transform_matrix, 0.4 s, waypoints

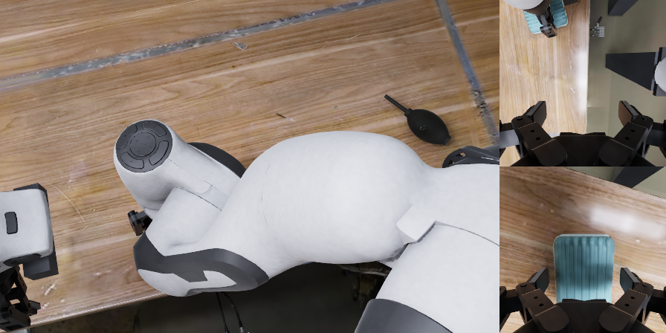R 420 77 53, -1 0 -100, -27 96 0, 85. L 327 254 305, -1 -2 -100, -100 -1 1, 85. Camera 158 14 1020, 31 -8 -95, -24 -97 0
right matrix: -0.962 -0.272 -0.006 0.420 -0.272 0.962 -0.003 0.077 0.006 -0.001 -1.000 0.053; gripper: 0.085
left matrix: 0.009 -1.000 -0.013 0.327 -1.000 -0.009 -0.018 0.254 0.018 0.013 -1.000 0.305; gripper: 0.085

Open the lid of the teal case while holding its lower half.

right matrix: -0.964 -0.266 -0.006 0.420 -0.266 0.964 -0.002 0.076 0.006 0.000 -1.000 0.037; gripper: 0.045
